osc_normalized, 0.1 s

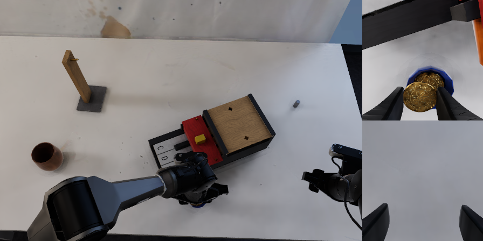R 206 -363 119, 28 -10 -96, -31 -95 1, 70. L 181 -22 56, -1 0 -100, 8 -100 0, 33. Camera -7 6 875, 46 2 -89, 3 -100 0

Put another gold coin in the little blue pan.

[0.000, 0.000, 0.000, 0.000, 0.000, 0.000, -0.39, 0.000, -0.006, -0.008, 0.002, 0.001, -0.007, 0.46]
